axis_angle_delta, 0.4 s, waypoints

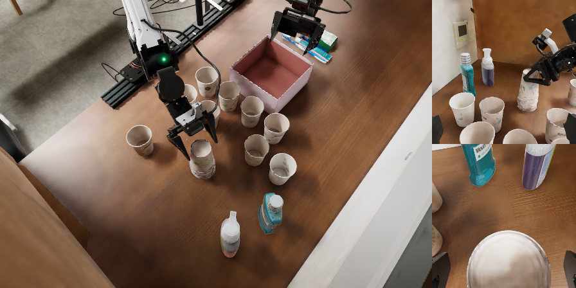R 395 -408 134, 78 -19 -59, -24 -97 0, 82. L 406 -70 250, 25 -97 -1, -97 -25 2, 92. Camera 665 -661 871, -30 35 -89, 76 65 0

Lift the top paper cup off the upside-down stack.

right position: 0.0 0.0 -0.1; rotation: 0.43 0.90 0.01 0.2; gripper: 6.6
left position: 0.0 0.0 0.0; rotation: 0.29 -0.82 0.50 0.1; gripper: 9.2
